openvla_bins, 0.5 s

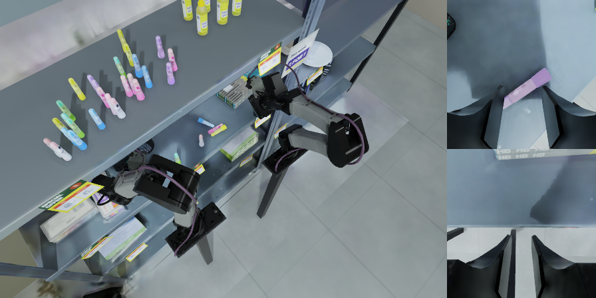R 142 -156 1130, -42 -8 90, 74 -61 29, 24. L -292 122 1013, 9 -30 95, 99 11 -6, 46. Camera 967, 0 -49 -87

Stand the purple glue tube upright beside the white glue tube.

128 128 128 128 128 128 69 128 128 128 128 128 128 2
